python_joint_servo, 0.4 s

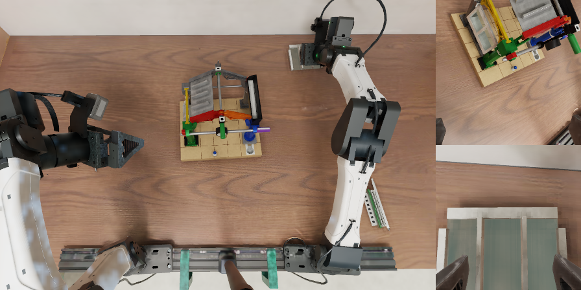R joints -3 151 129 -26 -7 -7, 662 -295 43, 67 5 -74, 7 -100 -1, 62. L joints 20 74 76 -82 45 32, 255 228 266, 40 -60 -70, -35 -80 49, 92. Camera 62 32 784, 33 -1 -94, 0 -100 0
right.servo_j([-0.052, 2.628, 2.243, -0.462, -0.116, -0.120])
right.gripper.move(0.062)
left.servo_j([0.355, 1.283, 1.335, -1.437, 0.791, 0.561])
left.gripper.move(0.092)

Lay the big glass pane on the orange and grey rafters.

right.servo_j([-0.043, 2.662, 2.268, -0.484, -0.114, -0.121])
